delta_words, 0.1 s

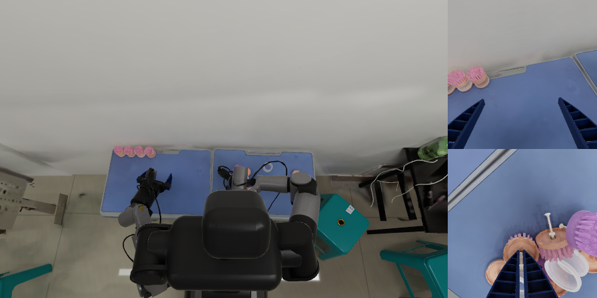R 43 1318 289, -10 98 18, 65 -7 75, 4. L -330 1181 320, 19 56 81, 97 1 -23, 102. Camera 1364, -1 93 36, 100 1 0

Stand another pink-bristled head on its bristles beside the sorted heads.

R left 1 up 4 near 1 tipaway 0 close 4
